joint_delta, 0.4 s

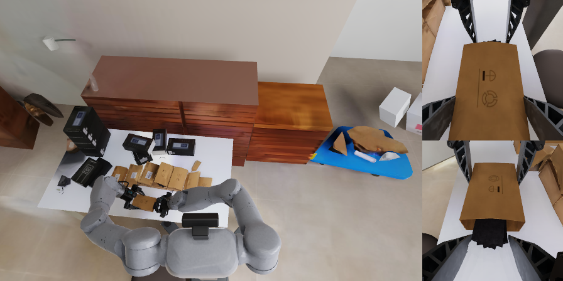R joints -28 -100 -35 -62 81 8 -6, 303 288 20, 14 69 -71, 98 -20 0, 47. L joints 54 -33 -30 -45 -14 -40 -75, 326 384 23, -11 -55 -83, -98 20 -1, 75. Camera -111 -40 1357, 54 1 -84, -1 -100 -1

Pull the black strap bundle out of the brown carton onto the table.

R514539495441496492479491 L500500500500500500500489
